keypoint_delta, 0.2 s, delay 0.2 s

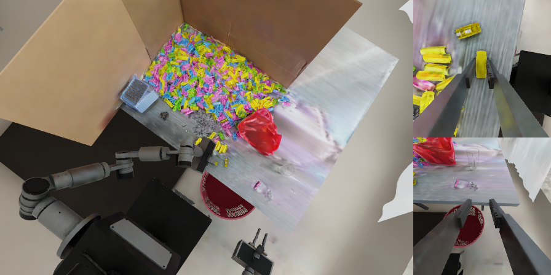R 254 1116 -267, 46 61 65, 82 -3 -57, 31. L 32 1206 64, 37 91 -17, -43 0 -90, 18. Camera 1232, 0 99 16, 100 0 0

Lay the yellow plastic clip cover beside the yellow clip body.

R500500500504500497497500502 L499510500494501488504501510
